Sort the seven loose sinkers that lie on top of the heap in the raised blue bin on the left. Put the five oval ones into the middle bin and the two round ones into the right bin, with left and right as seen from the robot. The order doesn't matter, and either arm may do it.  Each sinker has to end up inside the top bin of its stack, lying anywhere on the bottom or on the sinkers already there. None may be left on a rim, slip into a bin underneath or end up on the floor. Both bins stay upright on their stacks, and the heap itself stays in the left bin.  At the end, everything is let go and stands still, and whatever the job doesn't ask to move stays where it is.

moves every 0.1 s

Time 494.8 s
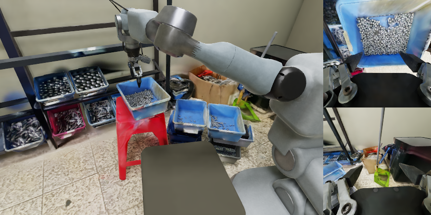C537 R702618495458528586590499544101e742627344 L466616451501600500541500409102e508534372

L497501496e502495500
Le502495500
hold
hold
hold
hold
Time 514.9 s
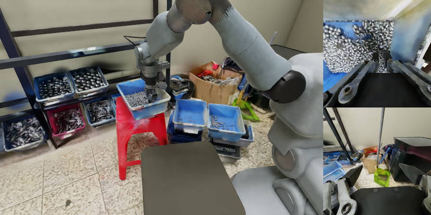C537 R702618495458528586590499544101e742627344 L487641431500600500548500412012e522511368

L500501499500500500490
L500501499500500500495
L500501499500500500495
L500501499500500500495
L500492499
L500483499
L503462501
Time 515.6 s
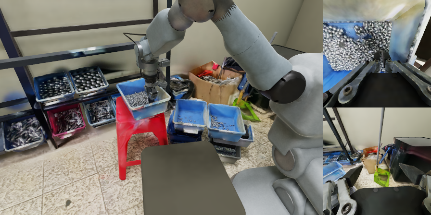C537 R702618495458528586590499544101e742627344 L487636430500600500548500412007e524509366

L505447502
L520448510
L536458516
L555477519500502500495
L563492521499503500495
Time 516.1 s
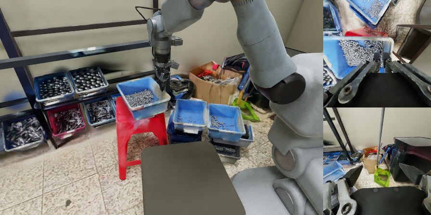C537 R702618495458528586590499544101e742627344 L503616437499600501548501412007e535499364

L568506520499505499495
L567514520499506499495
L566520519499507500495
L564523519499508500495e497503526
L564527517499509499495e494507532
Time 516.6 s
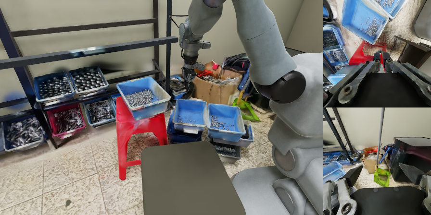C537 R702618495458528586590499544101e742627344 L536624449500600501539501408007e538497375

L564529518499509499495
L562531517498509500495
L560533517499509500495
L558536516499509500495
L557538515498509500495
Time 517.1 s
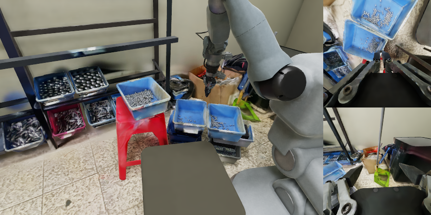C537 R702618495458528586590499544101e742627344 L566640459500600501525501403007e541502399

L555541515499509500495
L552543516499508499495e532518561
L548548513499507499495e535524560
L543552514500507500495
L538558510499505500495
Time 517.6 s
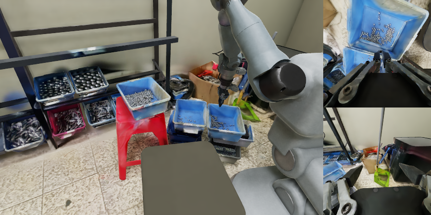C537 R702618495458528586590499544101e742627344 L590664467500600501512501401007e554514428

L534561510499503500495
L525564507
L519566505
L510556502e501554525
L506544501e495546516
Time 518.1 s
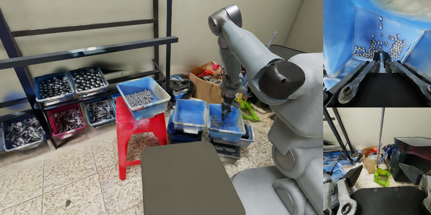C537 R702618495458528586590499544101e742627344 L600692470500600500510500400007e561538446

L503527501499500500517
L502515501500500500517
L501505502500500500513
L501502500
hold
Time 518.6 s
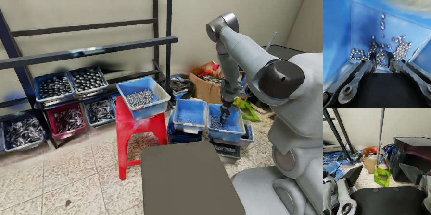C537 R702618495458528586590499544101e742627344 L600699471500600500510500401021e561545448

hold
hold
L501492499
L500482499
L497460499
L493444498
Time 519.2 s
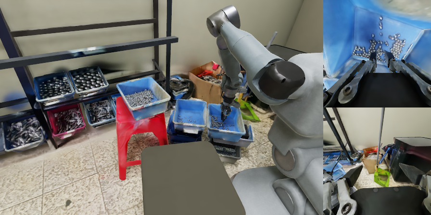C537 R702618495458528586590499544101e742627344 L599689470500600499510499401021e559536444

L485435496501499500500
L479434493501498500500
L469437488500496500500
L463441487500495500500
L455447485500494500500
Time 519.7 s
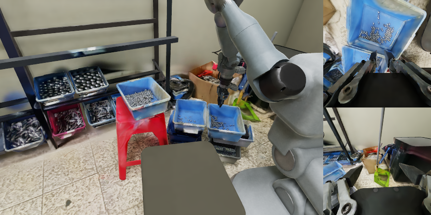C537 R702618495458528586590499544101e742627344 L585657465500600499516499401021e548512422

L453451484501494500500e489459442
L448455482501493500500e493464441
L445457481500493501500
L442462481500492500500
L442464481501492500500
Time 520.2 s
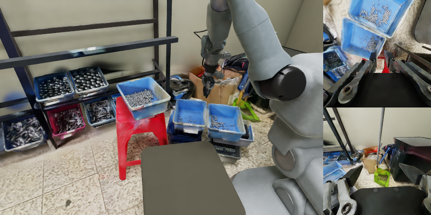C537 R702618495458528586590499544101e742627344 L558636456500600499527499404021e542498393

L440467480501491500496
L440468481501492500500
L438471482501492500500
L437473482501492500500e489504460
L435477480501492500500e488507465
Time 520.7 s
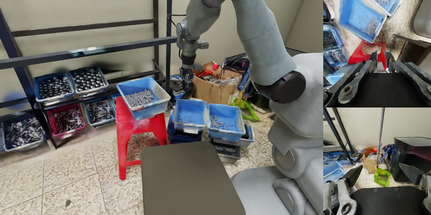C537 R702618495458528586590499544101e742627344 L527621444500600499539499408019e537497371

L435480481501493500500
L433487480501494500500
L432492479501494500500
L442505481500496500500
L453514486
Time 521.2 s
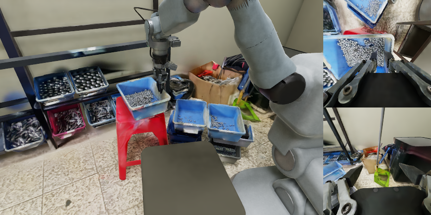C537 R702618495458528586590499544101e742627344 L496618434500600500545500411018e531502362

L473535491
L485551495e476523507
L498545495e480520506
L502530497
L501513500
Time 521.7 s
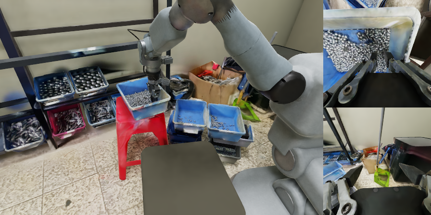C537 R702618495458528586590499544101e742627344 L490636432500600500546500411018e523510365

L501505500
hold
hold
L500504499
L500509498
L501511498
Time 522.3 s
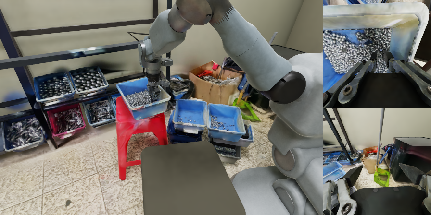C537 R702618495458528586590499544101e742627344 L490638432500600500546500411018e522511365

L501510498
L501507499
L501504499
L501502499500500500482
L500502499500500500482
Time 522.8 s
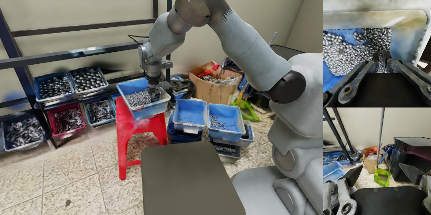C537 R702618495458528586590499544101e742627344 L490641432500600500546500411009e521512366

L500502499500500500490
L500501499500500500495
L500501499500500500495
L501501499500500500495
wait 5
L500492499
L500483499
L502462502
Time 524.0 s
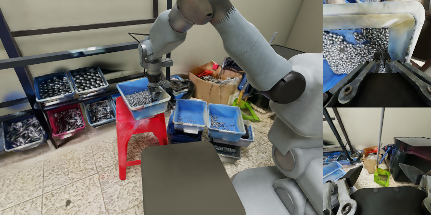C537 R702618495458528586590499544101e742627344 L491636431500600499546499411007e523510365

L504445504
L518446511
L533456516
L553477519
L562492521500502500495
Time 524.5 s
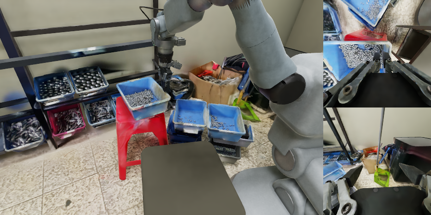C537 R702618495458528586590499544101e742627344 L507617438500600500547501411007e533500362

L567507520500505499495
L566514520500507499495
L566520519499508500495
L564523519499509500495
L564526518499509500495e496506536
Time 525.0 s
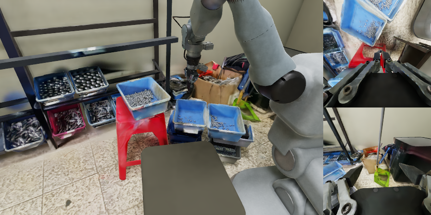C537 R702618495458528586590499544101e742627344 L536624448500600501538501407007e536498372

L563527518500509500495e499506542
L563529518500510499495
L560531517499510500495
L559534517499510500495
L559536517499510499495
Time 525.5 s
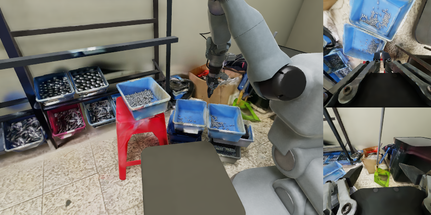C537 R702618495458528586590499544101e742627344 L569641458500600501521501402007e540503400

L557539516499509499495e534512563
L554541517500508500495e541515562
L549546516500507500495
L546551515499506499495
L539556513499505500495
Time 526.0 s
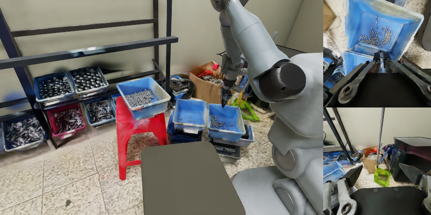C537 R702618495458528586590499544101e742627344 L594665466500600500509500400007e555515429

L535559512500504500495
L526563508
L520565506
L512555504
L507544503e498545516
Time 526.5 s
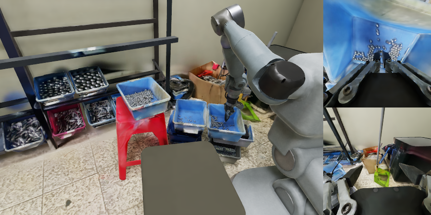C537 R702618495458528586590499544101e742627344 L604694469500600500505500400007e564539447

L503526504500500500517e492531507
L503514502500499499517
L503504504500500499513
L501501503
L502500503
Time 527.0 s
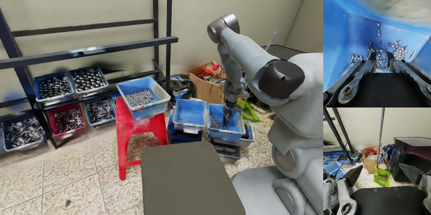C537 R702618495458528586590499544101e742627344 L604700469500600500506500400021e562546449

L502500502
L502500502
L501500502
L501500502
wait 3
L501491500
L501483500
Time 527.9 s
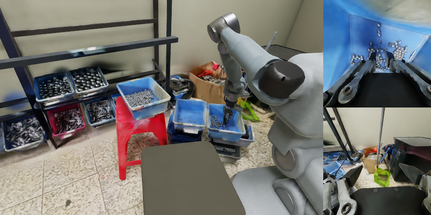C537 R702618495458528586590499544101e742627344 L604698470500600499505499400021e562544448

L497463500
L493447500
L487437501501498500500
L482435499501497500500
L473437497501494500500
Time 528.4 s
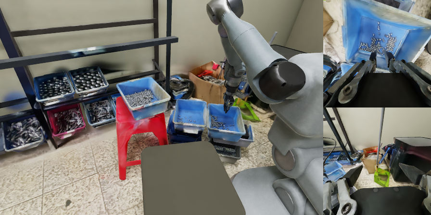C537 R702618495458528586590499544101e742627344 L600674469500600499508499400021e556525438

L466440497501491500500
L457445497500488500500e488454451
L453449497501487500500e495457451
L446454497501486501500
L445459495500485501500
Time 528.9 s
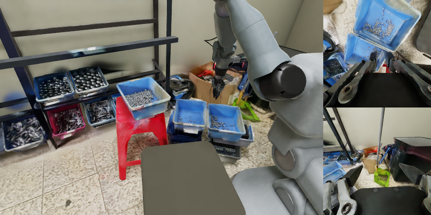C537 R702618495458528586590499544101e742627344 L576645466501600499530499405021e548504412

L441464496501484501500
L439466497501484500500e497481460
L437469496501483500500e502483466
L435470498501482501500
L435473497501482500500
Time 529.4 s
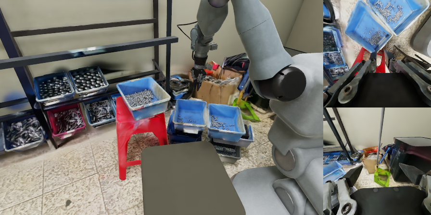C537 R702618495458528586590499544101e742627344 L545629463501600499556499417021e544497394

L434475497501483501500
L433478496501483501500e498497487
L433479497501483501500e499499493
L430482496501484501500
L430484497501485500500
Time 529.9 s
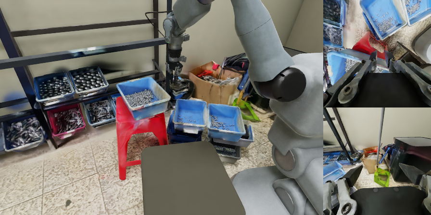C537 R702618495458528586590499544101e742627344 L512619460501600499577499436021e540498389

L429490495501486500500
L429495496501487501500
L430503495501488501500
L430507495500490501500
L431515494500494501500
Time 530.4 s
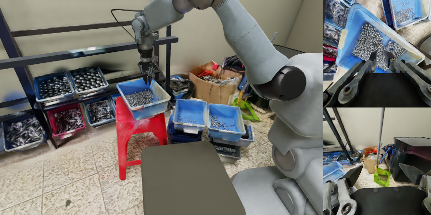C537 R702618495458528586590499544101e742627344 L478620457501600500588499452021e529509393

L431519496
L442530495
L452537497
L474532499
L489523500
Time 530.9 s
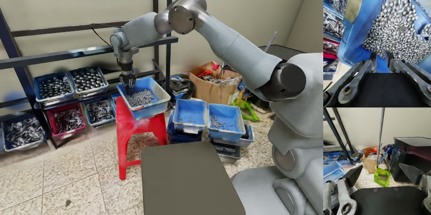C537 R702618495458528586590499544101e742627344 L456635454500600499588500453021e519525400

L498510504
L499504501
hold
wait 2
L500504502
L499508503
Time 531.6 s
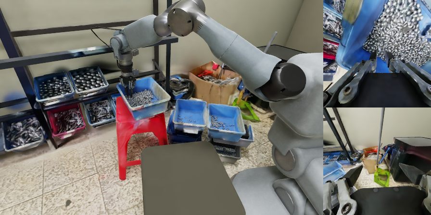C537 R702618495458528586590499544101e742627344 L455638455500600500588500453021e518527401

L499510501
L499509500
L500506500
L501504501
L501502501500500499479
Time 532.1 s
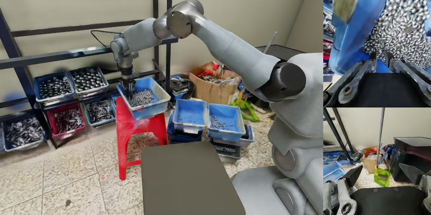C537 R702618495458528586590499544101e742627344 L455641456500600500588500453017e518529402

L501501500500500499479
L500500500500500500487
L500500500500500500494
L500500500500500500494
L500500500500500500494
L501492500
L501483500
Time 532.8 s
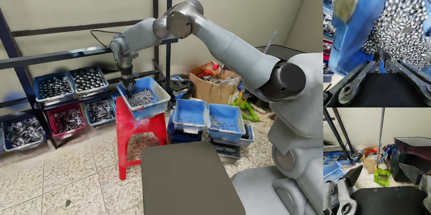C537 R702618495458528586590499544101e742627344 L455639455500600500588500453007e518528401

L504463502
L508448503
L526450511
L543461516
L558477519500503499494
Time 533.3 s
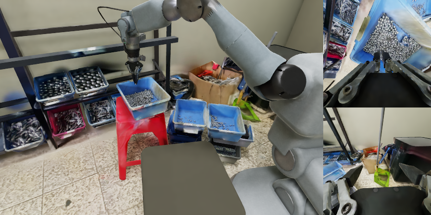C537 R702618495458528586590499544101e742627344 L467618461500600501588501453007e526515399

L563487520500504500494
L568498520499507499494
L569504521499509499494
L566515520499510499494
L564522519499511499494
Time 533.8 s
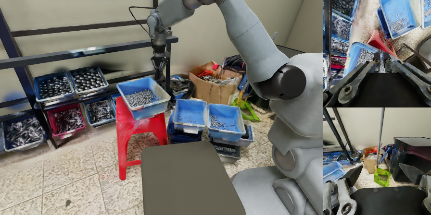C537 R702618495458528586590499544101e742627344 L499619473500600501581501442007e536505400

L560534517499512499494
L556542515499512500494
L551549512499512499494
L548551512499512499494
L544555510499512500494
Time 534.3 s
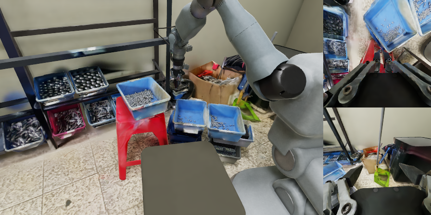C537 R702618495458528586590499544101e742627344 L524641482499600502567502426007e539510412

L542557510499512500494
L538560508498511499494
L535561508498510499494
L530562508499508500494
L527563508500506500494
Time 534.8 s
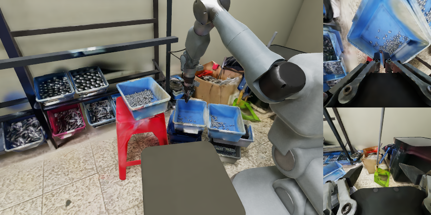C537 R702618495458528586590499544101e742627344 L541672488500600501553501415007e542526429

L521565505499503499494
L516567503
L508556502e499546518
L505544501e497538511
L501526502500500501516
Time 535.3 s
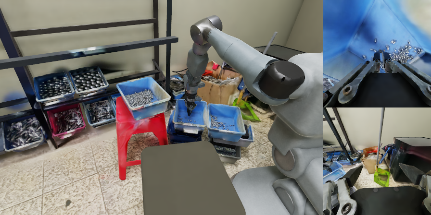C537 R702618495458528586590499544101e742627344 L547699489501600500552499414008e543546440

L500514501500500501516
L500505502501500500513
L499501502501500500505
hold
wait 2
L500492499
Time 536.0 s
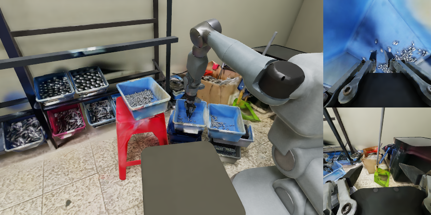C537 R702618495458528586590499544101e742627344 L547701489500600501552500414021e543548440

L500484499
L497465498
L494450496
L489439494500497500500
L486437491500494500500
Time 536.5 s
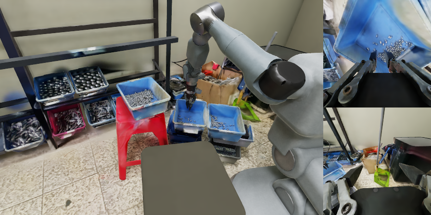C537 R702618495458528586590499544101e742627344 L544679488500600501554500416021e540532432

L481438487500491500500
L479439485500490500500
L475441482500488500500
L473442482500486500500
L470444480500485500500
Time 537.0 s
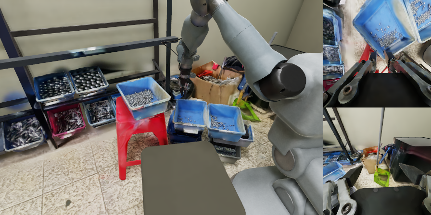C537 R702618495458528586590499544101e742627344 L532649479500600500570500429021e537513413

L468444480500485500500e510466466
L466447478500484500500e516468470
L461448477500484501500
L457453474500484501500
L455457474501485501500e513481477
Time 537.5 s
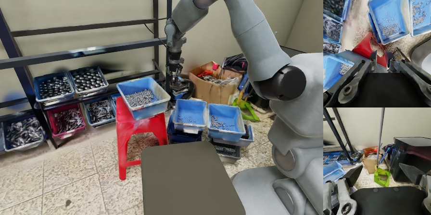C537 R702618495458528586590499544101e742627344 L514624467501600500587499451021e540501397

L450469470501485500500e512486485
L444477467500486501500
L442494464500487501500
L444507466501489500500
L447520465500492500500e482513500
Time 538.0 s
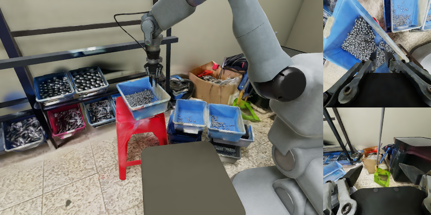C537 R702618495458528586590499544101e742627344 L487620450500600501596500470021e537500390

L449526467500495500500e481516504
L455533471499497501500
L460537474
L477529485
L488521492
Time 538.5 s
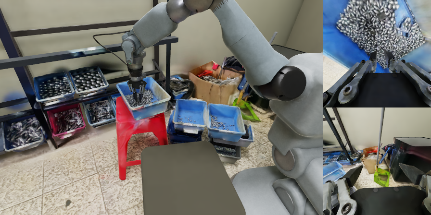C537 R702618495458528586590499544101e742627344 L470635438500600500597500474021e528509391

L497509499
L499503500
hold
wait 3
L499504501
L497508502
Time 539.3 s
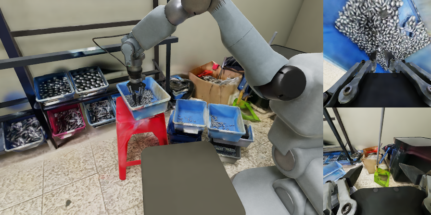C537 R702618495458528586590499544101e742627344 L468638438500600500597500474021e526511391

L498510501
L499509500
L500506500
L500504500
L500502501500500499479
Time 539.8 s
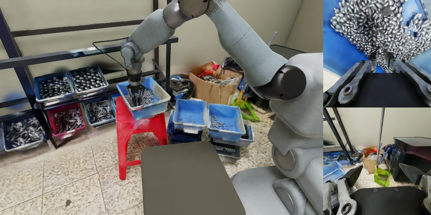C537 R702618495458528586590499544101e742627344 L468641438500600500597500474018e525513392

L500501501500500499479
L500500500500500500487
L501500500500500500495
L501500500500500500495
L501500500500500500495
L501492500
L501483500
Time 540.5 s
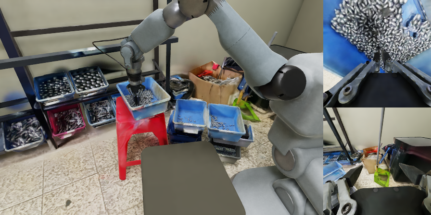C537 R702618495458528586590499544101e742627344 L468639439500600500596500474007e526512392

L503463502
L506449503
L521450515
L536460522
L553476529500503499495
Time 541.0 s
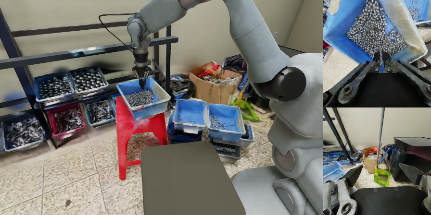C537 R702618495458528586590499544101e742627344 L478618446499600500596501473007e537501391

L558487532500507499495
L561499533500511499495
L561506532500514500495
L559518530499517500495e521496521
L558526529499519499495e517501526
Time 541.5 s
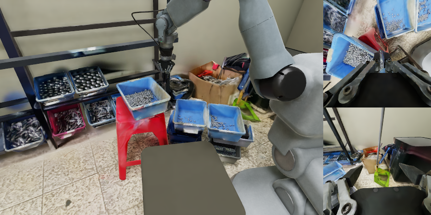C537 R702618495458528586590499544101e742627344 L507620463499600501587501451007e548496398

L553536526499520499495
L549542525499520499495
L546548522499520500495
L543551521499521500495
L541554518498521499495
